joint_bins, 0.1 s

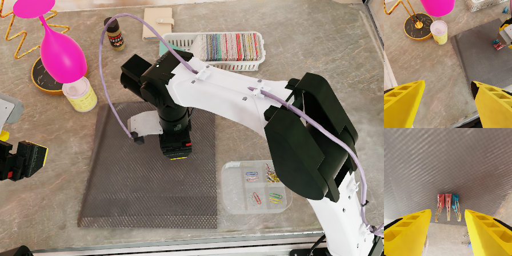R joints 49 126 103 -66 0 -46, 282 15 55, 1 -1 -100, 100 8 1, 57. L joints 18 55 48 -54 22 34, 235 304 166, 52 -25 -82, -42 -91 1, 80. Camera -21 -11 703, 45 -1 -89, -5 -100 -1

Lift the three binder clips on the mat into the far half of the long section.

128 128 128 128 127 127 141 128 128 128 128 128 128 219
